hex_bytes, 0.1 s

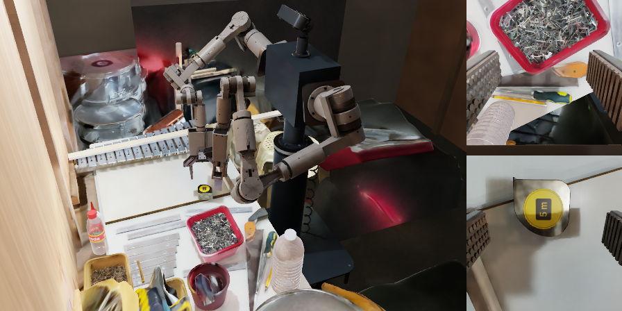R -117 1005 1320, 1 99 -17, -100 0 -8, 78. L -39 821 1060, -5 100 -2, 18 3 98, 63. Camera 1103, 0 56 83, 100 0 0

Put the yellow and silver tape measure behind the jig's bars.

8107FA7F2800800800000800800800800800800386
